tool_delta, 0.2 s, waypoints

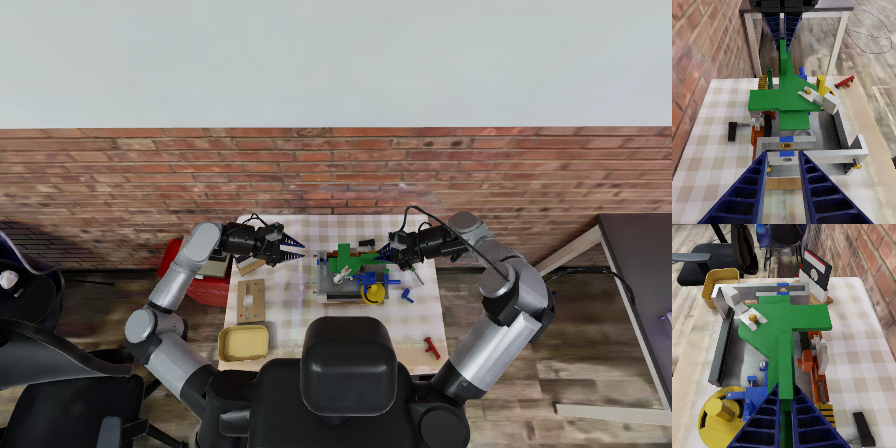R 127 1003 387, -84 54 -1, -2 -1 100, 10. L -102 959 388, 90 44 1, 1 0 -100, 28. Camera 1296, 0 89 45, 100 0 0

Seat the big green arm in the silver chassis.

R501502500500500500490 L507501528500500500501
